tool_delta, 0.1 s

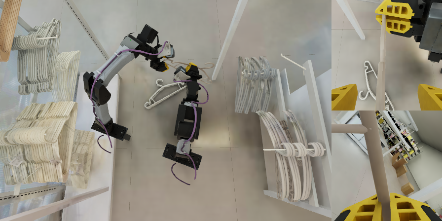R 74 940 514, 0 -1 100, 58 -81 -1, 3. L -51 890 505, 65 76 -2, 0 -3 -100, 57. Camera 1543, -6 96 27, 100 6 0

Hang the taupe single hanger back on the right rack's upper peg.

R502500500500501500497 L489497457502500500501
